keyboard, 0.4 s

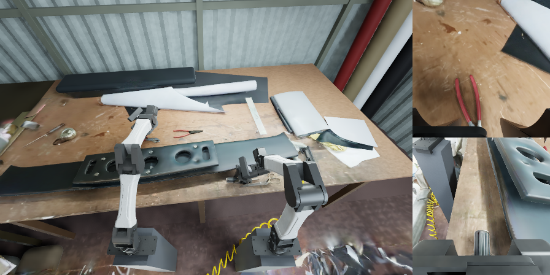R 149 845 400, -82 57 -3, -10 -10 99, 23. L -381 812 703, -64 65 40, 47 -9 88, 66. Camera 872, 0 77 63, 100 0 0

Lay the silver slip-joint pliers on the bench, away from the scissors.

R> x23 L> a1 x1
